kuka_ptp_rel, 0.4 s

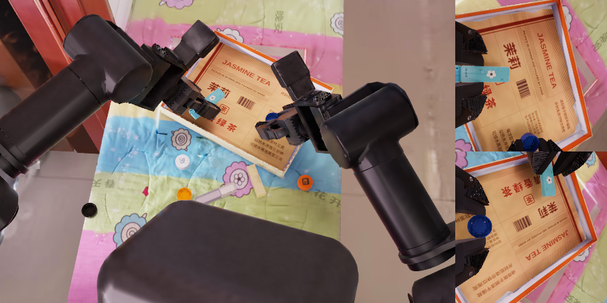R joints -34 -17 35 -96 -25 75 7, 525 -44 66, 42 35 -83, 64 -77 0, 30. L joints -55 31 -58 -83 53 65 -6, 546 99 75, 31 -34 -88, -69 -72 4, 22. Camera 51 3 1002, 39 4 -92, 10 -99 0

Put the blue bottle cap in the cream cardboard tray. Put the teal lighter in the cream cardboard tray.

R: PTP_REL {A1 -3.07, A2 2.77, A3 3.43, A4 12.20, A5 2.20, A6 -8.61, A7 2.15}
R: GRIP(19.7)
L: PTP_REL {A1 -1.42, A2 -5.17, A3 -7.32, A4 13.78, A5 -7.41, A6 -12.80, A7 -10.70}
L: GRIP(10.2)
